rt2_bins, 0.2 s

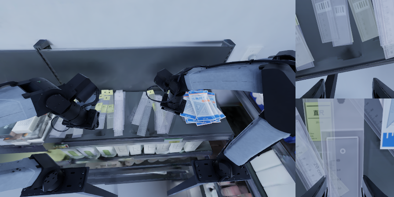R 258 -152 59, 19 -7 -98, -43 -90 -2, 38. L 175 201 111, 23 -4 -97, -18 -98 0, 55. Camera -89 -1 573, 64 -6 -77, -6 -100 3

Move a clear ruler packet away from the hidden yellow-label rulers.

0 127 128 129 128 129 128 185 128 128 128 128 128 128 113
